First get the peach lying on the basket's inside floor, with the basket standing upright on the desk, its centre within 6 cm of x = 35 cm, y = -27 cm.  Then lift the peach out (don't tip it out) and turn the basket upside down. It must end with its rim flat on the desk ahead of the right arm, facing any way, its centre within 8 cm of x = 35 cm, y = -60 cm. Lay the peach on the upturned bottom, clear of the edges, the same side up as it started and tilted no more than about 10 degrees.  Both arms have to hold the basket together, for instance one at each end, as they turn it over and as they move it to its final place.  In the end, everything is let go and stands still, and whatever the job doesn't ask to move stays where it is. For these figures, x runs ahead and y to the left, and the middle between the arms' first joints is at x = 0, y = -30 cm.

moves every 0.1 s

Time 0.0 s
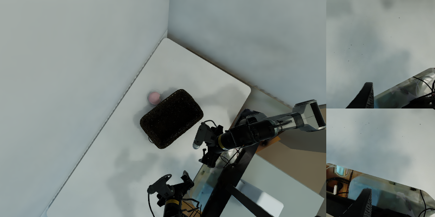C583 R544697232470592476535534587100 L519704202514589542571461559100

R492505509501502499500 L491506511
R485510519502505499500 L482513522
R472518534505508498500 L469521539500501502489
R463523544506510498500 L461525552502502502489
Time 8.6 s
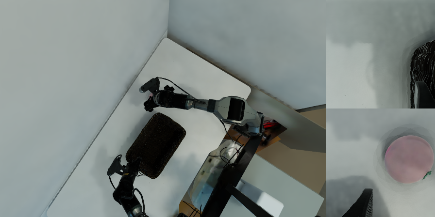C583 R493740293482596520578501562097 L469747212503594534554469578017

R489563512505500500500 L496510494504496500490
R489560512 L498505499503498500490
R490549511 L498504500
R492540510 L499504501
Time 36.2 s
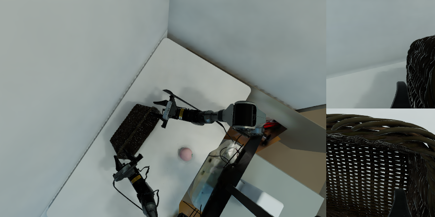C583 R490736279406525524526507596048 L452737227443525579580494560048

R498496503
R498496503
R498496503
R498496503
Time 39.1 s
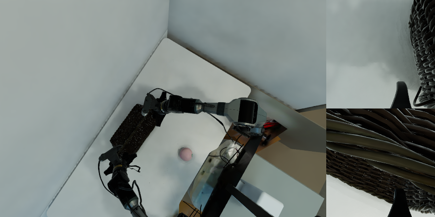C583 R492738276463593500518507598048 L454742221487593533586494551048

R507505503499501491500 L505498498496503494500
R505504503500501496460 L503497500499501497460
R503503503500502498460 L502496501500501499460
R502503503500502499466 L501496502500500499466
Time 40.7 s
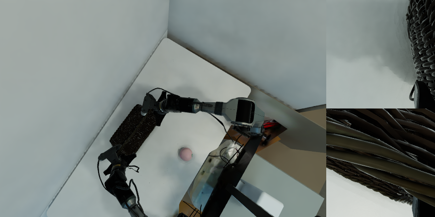C583 R493739276467594500518506598016 L455742220491595531585491551018

R501502502 L502497502
R501502502 L502497501
R501502501 L502498501
R501502501 L502499501
R501502501 L502498501
R501502502 L502498501
R501502501 L502498501
R501502501 L502499501
R501502501 L501499501
R501502501
R501502501 L501499501
hold
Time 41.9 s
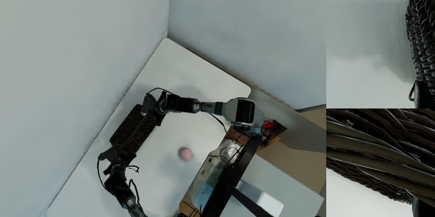C583 R493739276468595500518506598016 L455742220491595531585491551017

hold
R503489503504501502490 L502495504504501502490
R506477504509501503490 L503491507509501503490
R513460510517502506490 L508486516517502506490
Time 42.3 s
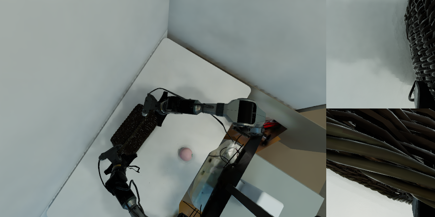C583 R495738277468595506519501598016 L456741222491593535586489549017

R516444515523502510490 L510479524524502509490
R522442526527500513490 L518481535528500512490
R525446534529497515490 L524485544530498513490
R529459546528493518490 L533491552528494516490
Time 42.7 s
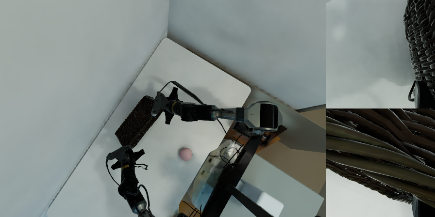C583 R505724285459586532522475594016 L464738233484578560588484544017

R531467554526490520490 L538493555526490519490
R530477558522486521490 L542494555523487520490
R529482558520484521490 L543496554521485519490
R528492554514485521490 L541498548515486519490
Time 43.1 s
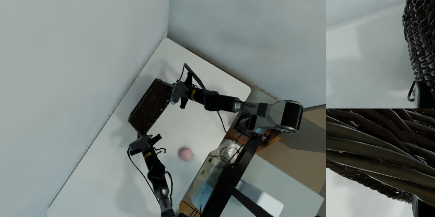C583 R518721306440568543518458589016 L479740253463557574586490550017

R528500549510486521490 L539498542510486520490
R527507543505487522490 L535496536505488521490
R526510541503488524490 L532493533502488522490
R524518537500488525490 L532496529500488523490
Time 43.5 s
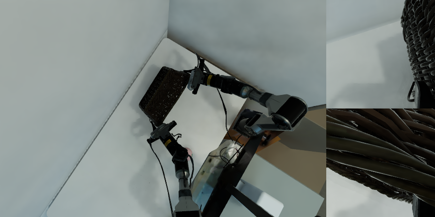C583 R530729323424553539517459590016 L494741267447544572582505557017

R524525534499488524490 L534500526498488522490
R520527527498489522490 L531506520497488520490
R516528520498490520490 L526509514497489517490
R507521511498491517490 L516508506498490514490
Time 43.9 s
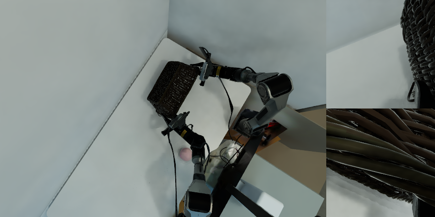C583 R540742334413539530517466593016 L506745275433536566574523563016

R500513505499492514490 L508506502499491511490
R496503499500494510540 L500503498500493507540
R496500496500496506540 L496505497500495503540
R503493489505496502535 L503500493498497503535
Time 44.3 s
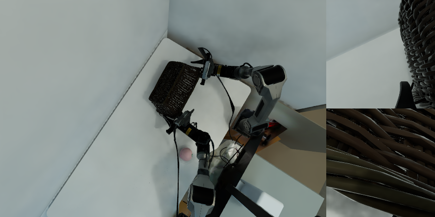C583 R540745335408531525516472595049 L508747276428531562570532564049

R511487486509496499515 L512491491498498503516
R519483482513496498478 L521485489496500505478
R522480480515495497476 L526480488496500505476
R522489482513495497486 L523489487496502503486
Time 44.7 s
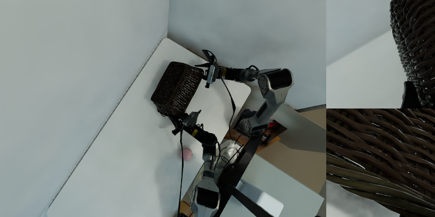C583 R546742330409532525513465593035 L516744274429532562570541559035

R521499484510495496500 L519500486497503501500
R519513486506495495500 L514514486498505498500
R517521487503495493500 L512521487499507496500
R514527490502495492500 L510526490500509494500
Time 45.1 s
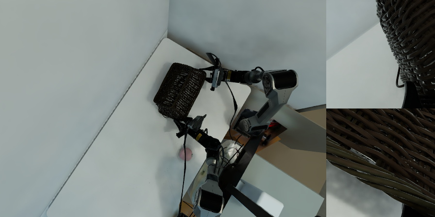C583 R552745327409536522507461592034 L522749269433536565574545551035

R513533490499496492500 L509528492500510494500
R513538490497497490500 L508531494500510493500
R512542489495497489500 L508535494499510492500
R510543489493498489523 L506536495498509492524
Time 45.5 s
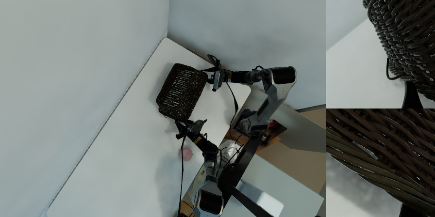C583 R555752326411540521502458591041 L525755268442537572580543542039

R509544488491499489523 L505538495497509491524
R510531488492500491513 L505530493497504490514
R509511491495501495500 L502514492499499490500
R514503491493504495500 L506508490499495486500
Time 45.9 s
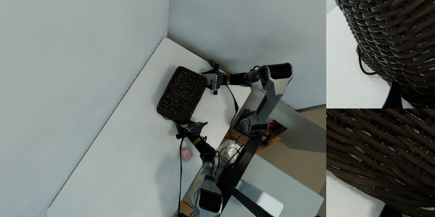C583 R559763323416552517501470595058 L529763266451546574586538533058

R519502490491506494500 L511506487498494483500
R523501489490508493500 L516506484497493480500
R525503488489508492500 L519506483497493478500
R522502489491507493500 L516504485498494481500
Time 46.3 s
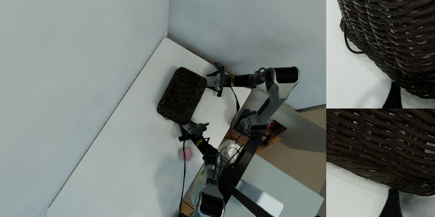C583 R566763320422560517509484598058 L535765262458558570591523536058

R518501490492505494500 L512503488498494484500
R511500493497502496500 L505501492500495490500
R506500496 L501501494500495494500
R502500497 L498500496501496496500
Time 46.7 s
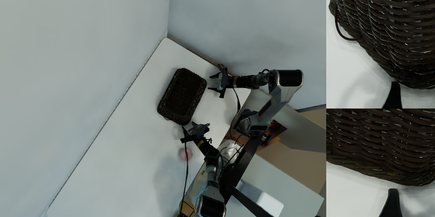C583 R569763318425564516514491599058 L538765260462563568591515538058

R501499498503498499500 L497500496501496497500
R501499498503498499500 L497499497501497498500
R501499498503498499500 L497499497501497498500
R501499499503498499500 L497499497501497498500
R501499499503498499500 L497499497501497498500
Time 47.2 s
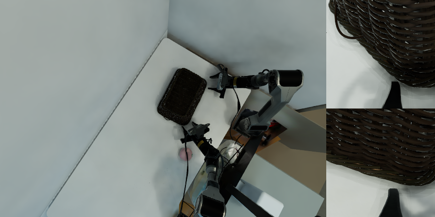C583 R569763318425564516514491599058 L538766260462563567591515538058

R501500499503498499500 L496499497501497497500
R501500499502498499500 L497499497502497497500
R501500499502498499500 L496499497502497497500
R501500499502498499500 L496499497501496498500
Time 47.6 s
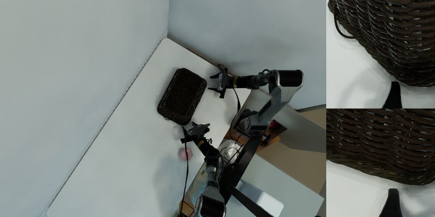C583 R570763318425564516513491599058 L538766260462563567591515538058

R500500499503498499500 L496499498501497498500
R500499500503498499500 L496499498501497498500
R500499500503498499500 L496498498502497498500
R500499499502498499500 L496498498502497498500
L496498498502497498500
R500500500502498499500 L496498498502497498500
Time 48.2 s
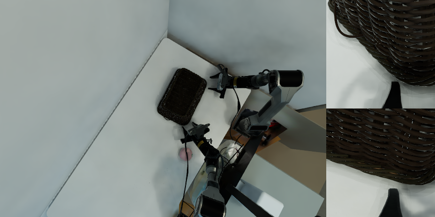C583 R570763318425565516513491599058 L538766260462563567591515538058

R498493494505502495500 L493489492504500495500
R496485489507506491500 L489480485507503492500
R491470474510510489500 L481465473509505490500
R488459463513512488500 L473455464511506488500
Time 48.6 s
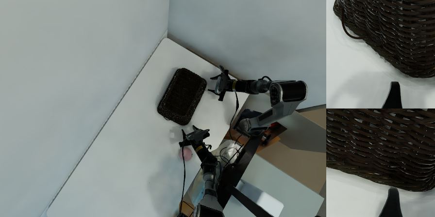C583 R568756313433570526519481596058 L537758254471562573595508531058

R485457452512510491500 L466452455510506488500
R484461446509508494500 L464455449509506488500
R484471444504502496506 L462464443506505489512
R485479442500497495506 L460471439503504490512
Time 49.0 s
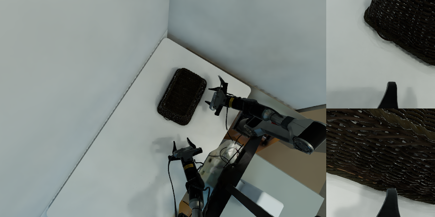C583 R561744294439571536520470593062 L526743238484558580597495522066

R484490438496492492510 L458480436497500491517
R482495435493489490507 L457486434492497492511
R479497432492488488510 L457491432487493493516
R477499429491487487507 L457493430484489493511
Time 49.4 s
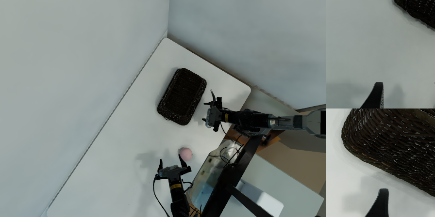C583 R554741272443579523505475597075 L512735217487565575597491524086

R477501426491486486510 L459495433482487495514
R478503425491484484507 L461497435482486497509
R478503424491483485510 L470498452485487500507
R478503422492481485507 L479497469489488502500
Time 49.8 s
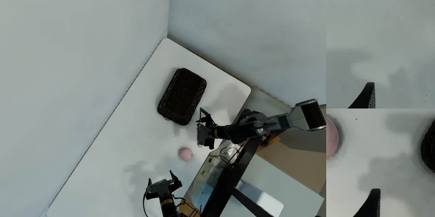C583 R547742248455589505487487598087 L501734198481578559593496535098

R478503424493480486509 L487497485495491501500
R480503427494479487506 L491497493499493500500
R486502444495480489505 L496498499501495499500
R492502459496482490500 L496497500502495498500
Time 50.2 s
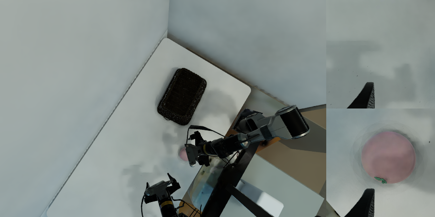C583 R540743227468594491467498594096 L499734195477581555592500539098

R497501477498487493500 L497498500502496498500
R500501488500492496500 L498498500502496498500
R501500495500495498500 L497498500502496498500
R501500497501496499500 L497498500502495498500
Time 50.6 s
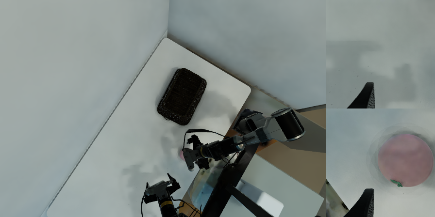C583 R540743224473595488462501592096 L499734195477581554592500538098

R500499496501496500500 L497498500502496498500
R499499497500497500500 L497498500503496498500
R499499496 L497498501503496498500
R499499496500497500500 L497498501503495498500
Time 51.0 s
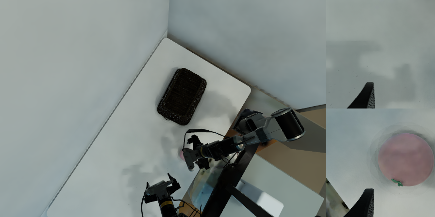C583 R540743224473596488461501592096 L500734195478581555593500538098

R499499497500497500500 L497498500503495498500
R499499497500497500500 L497498500502495498500
R499499497500497500500 L497498500503495498500
R499499497500497500500 L496498500502495498500
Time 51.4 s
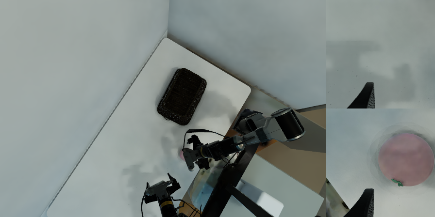C583 R540743224473596488461501592096 L500734195477581555592500538098

R499499497501497500500 L496498500502495498500
R499499497 L496498500502496499500
R500500498 L497499500502496498500
L497499500502495498500
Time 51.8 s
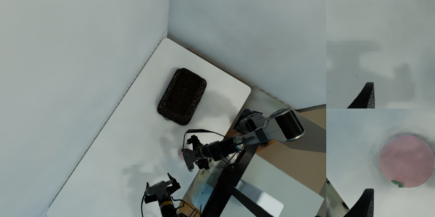C583 R540743223473596488461501592096 L500734195477581555592500538098

L497499500502495498500
R498514495 L496499500502495499500
R496527491 L497499500502496499500
R491540490 L497499500502496498500
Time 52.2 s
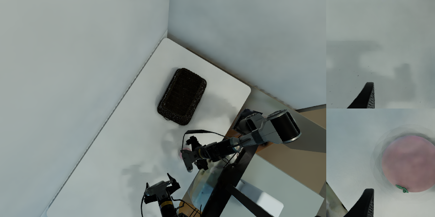C583 R539748222475596488460501592096 L499734195477581554592500539098

R488546490 L498499501502496498500
R488542492 L497499501502496498500
R489535493 L497499500502496498500
R493520495499499502460 L497499500502496498500
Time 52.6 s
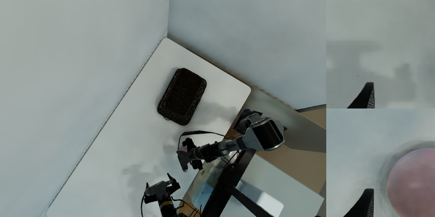C583 R536762220475596489460501592089 L499734195477581554592500539098

R497509497499499502460 L497499501502496498500
R498502499499499502474 L498499501503496498500
R500501499499499501492 L498499501503496498500
R500501499500499501495 L497499500502495498500
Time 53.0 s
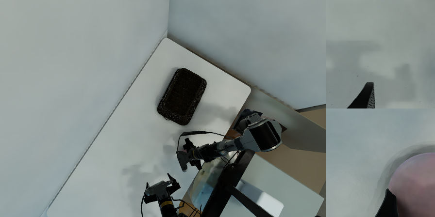C583 R535763220474596488460501592062 L499734195477581555592500538098

R500501499500499501495 L497499500502495498500
R500501498500499501495 L497499500502495498500
R500501499500499501505 L497499500502496498500
L497499500502496498500
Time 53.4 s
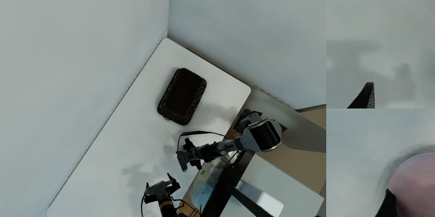C583 R535763220474596488460501592062 L499734195477581555592500539098

L497499500502496498500
L497499501502496498500
L498499501502496498500
L497499500503496498500
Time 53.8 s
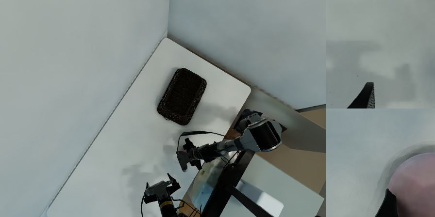C583 R535763220474596488460500591062 L499734195477581555592500538098

L497499500503495498500
L497499500502495498500
L497499500502495498500
L497499500502495498500
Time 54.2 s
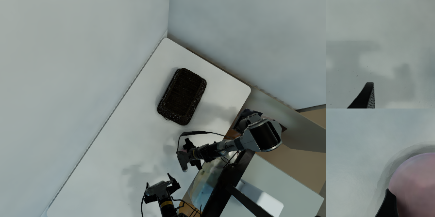C583 R535763220474596488459500591062 L499734195477581555592500539098

L497499500502496498500
L497499500502496498500
L497499500502496499500
R499487506 L497499500502496498500
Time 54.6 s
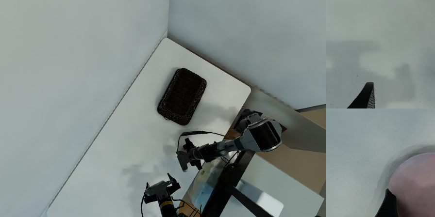C583 R535763220474596488459500591062 L499734195477581555592500538098

R499473513 L497499500502495498500
R499453524 L497499500502496498500
R498437533499502500500 L497499500502496498500
R496431544499506500500 L497499500502496498500
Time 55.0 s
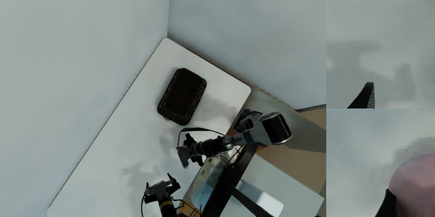C583 R535750227473596489459499591062 L499734195477581555592500538098

R496432551499509500500 L497499500502495498500
R497443562499515499500 L497499500503495498500
R497453569499519499500 L497499500502495498500
R497466575498524499500 L497499500502495498500
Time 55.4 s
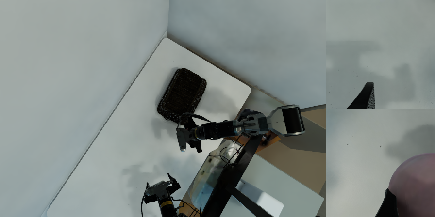C583 R532734248472596494476499597062 L499734195477581555592500539098

R497475578498527500500 L497499500502495498500
R497482579498530501500 L497499500502496498500
R496484579499531501500 L497499500502496498500
R496486579499531501500 L497499500502496499500
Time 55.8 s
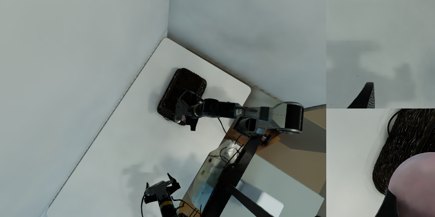C583 R529730274471596503509500600062 L499734195477581555592500539098

R496488580499532500500 L497499500502496498500
R497501570499526500500 L497499500502496498500
R498513559499521500500 L497499500502496498500
R499522538499513500500 L497499501502496498500
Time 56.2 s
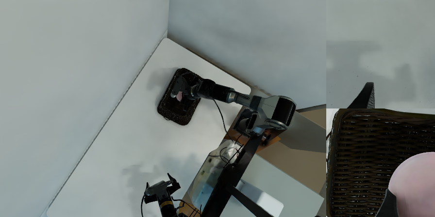C583 R528733296474596509536501593062 L499734195477581555592500538098

R498523524500507501500 L497499500503495498500
R497514512500503502500 L497499501503495498500
R499507506 L497499501503495498500
R499500503500501502538 L497499500502495498500
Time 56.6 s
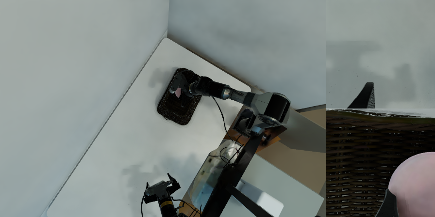C583 R527739300473596511539500592068 L499734195477581555592500538098

R500500502500501501538 L497499500502495498500
R501500502500501500525 L497499500502496498500
R502499501499501500506 L497499500502496498500
R503499500 L497499500502496498500
